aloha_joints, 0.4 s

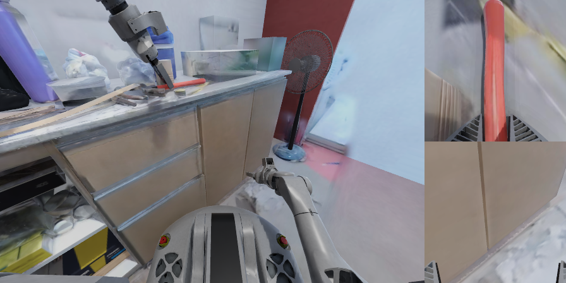R joints -68 1 0 -102 0 -54 1, 500 -225 393, 77 1 -64, 0 -100 -1, 119. L joints -80 34 140 -75 -82 51 -53, 484 210 914, 41 -27 -87, -77 -61 -18, 24. Base. Camera -123 26 1034, 84 2 -55, 1 -100 -2
[-1.402, 0.589, 2.449, -1.310, -1.429, 0.884, -0.931, 0.20, -1.191, 0.014, 0.006, -1.784, -0.008, -0.942, 0.011, 0.99, 0.000, 0.000, 0.000]

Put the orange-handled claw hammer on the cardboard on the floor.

[-1.376, 0.561, 2.445, -1.270, -1.408, 0.853, -0.967, 0.00, -1.191, 0.014, 0.006, -1.784, -0.008, -0.942, 0.011, 0.99, 0.000, 0.000, 0.000]
